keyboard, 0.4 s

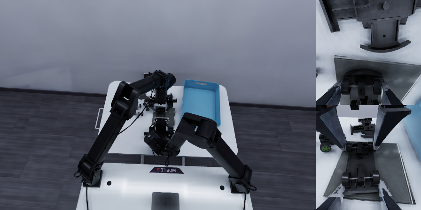R 27 923 470, 2 42 91, 100 0 -3, 49. L 25 916 557, 0 99 -10, 100 0 1, 50. Camera 938, 1 84 54, 100 -1 0

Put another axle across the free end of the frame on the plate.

R> x7 L> z15
